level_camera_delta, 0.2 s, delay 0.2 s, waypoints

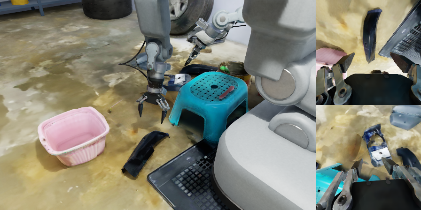R 166 572 1194, -48 86 18, 35 0 94, 58. L -28 626 747, -11 95 -30, 88 -4 -47, 101. Camera 778, 0 59 81, 100 0 0

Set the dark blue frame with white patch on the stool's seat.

R450540520499498494489 L500499499500499500501
